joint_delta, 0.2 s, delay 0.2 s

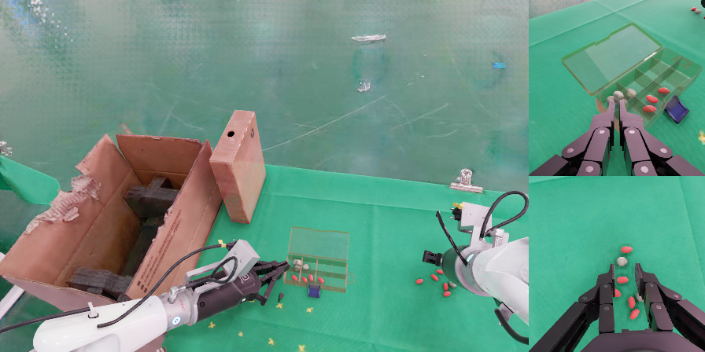R joints 79 -75 -71 55 -148 -58 146, 604 -200 36, 49 -8 -87, -16 -99 0, 25. L joints -46 64 20 -34 64 45 21, 533 141 40, 64 -57 -52, -66 -75 0, 4. Camera 227 28 725, 62 24 -75, 22 -97 -12

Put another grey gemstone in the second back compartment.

R509503478498515511511501 L501499506498505496495499
